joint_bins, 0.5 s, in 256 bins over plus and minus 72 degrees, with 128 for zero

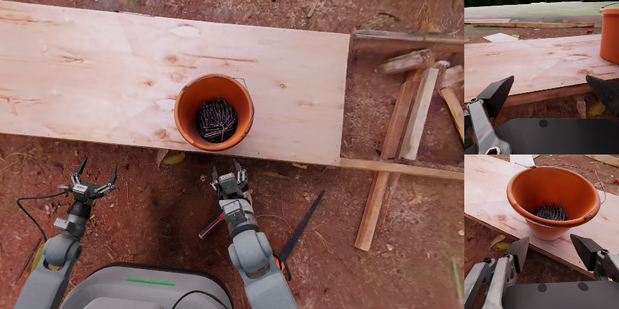R joints -79 42 21 123 39 -41 3, 447 -205 211, 69 29 -66, 46 -89 9, 63. L joints 96 -75 -26 -102 -8 -6 2, 415 206 118, 95 -16 -28, -17 -98 -2, 101. Camera 418 -228 1166, 7 0 -100, 11 -99 0

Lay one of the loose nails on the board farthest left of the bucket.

188 97 72 122 173 128 145 130 128 128 128 128 128 128 128 255
